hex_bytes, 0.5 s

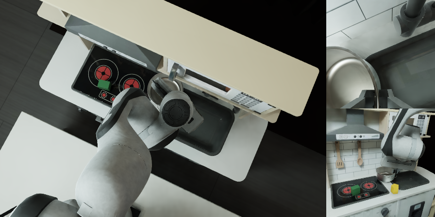R 49 996 180, 5 96 27, 69 16 -70, 4. Camera 1055, 0 99 16, 100 0 0

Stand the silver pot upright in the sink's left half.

8EBC8E76B80372C39DFFF
